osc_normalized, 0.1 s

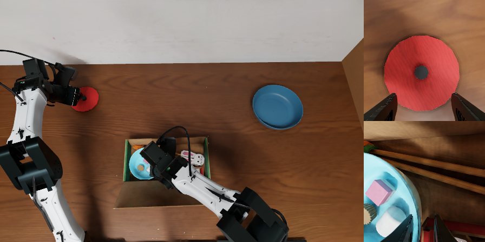R 287 25 47, 34 19 -92, 0 -98 -20, 18. L 559 366 89, 46 -16 -87, -32 -95 1, 49. Camera 78 -32 896, 41 -2 -91, -2 -100 1

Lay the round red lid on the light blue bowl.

[0.001, 0.000, 0.044, 0.002, -0.005, 0.000, 0.61, 0.000, 0.000, 0.000, 0.000, 0.000, 0.000, -0.08]
